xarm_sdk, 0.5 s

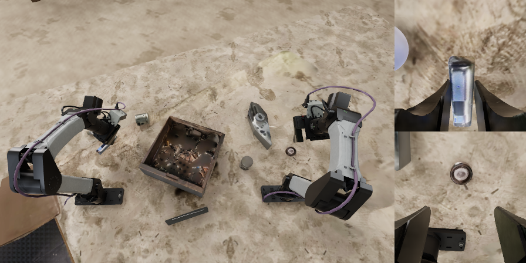R 198 -470 151, 35 3 -93, 9 -100 0, 76. L 242 377 71, 20 -16 -97, -62 -78 0, 26. Camera -157 -30 919, 46 0 -89, -1 -100 -1
right.set_servo_cartesian([197.9, -470.0, 151.2, 179.8, -20.8, 5.3])
right.set_gripper_position(743)
left.set_servo_cartesian([242.2, 377.1, 70.6, -179.9, -14.8, -38.6])
left.set_gripper_position(259)

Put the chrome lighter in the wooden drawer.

right.set_servo_cartesian([198.0, -469.9, 151.2, 179.8, -20.8, 5.4])
right.set_gripper_position(744)
left.set_servo_cartesian([250.4, 353.5, 131.6, -182.8, -9.0, -14.7])
left.set_gripper_position(3)
